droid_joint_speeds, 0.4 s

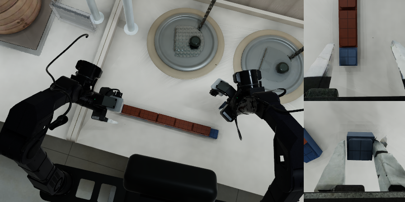R joints 20 114 -80 38 5 -38, 356 -189 60, 11 19 -98, 84 -54 -1, 31. L joints -11 101 -56 30 -39 80, 261 173 86, -3 -64 -77, -100 6 -1, 70. Camera 121 28 967, 22 4 -97, 20 -98 0

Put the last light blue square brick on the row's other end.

[0.17, -0.31, 0.72, -0.24, 0.16, -0.87, 0.81, 0.01, 0.00, 0.01, -0.01, -0.01, 0.01, 0.31]
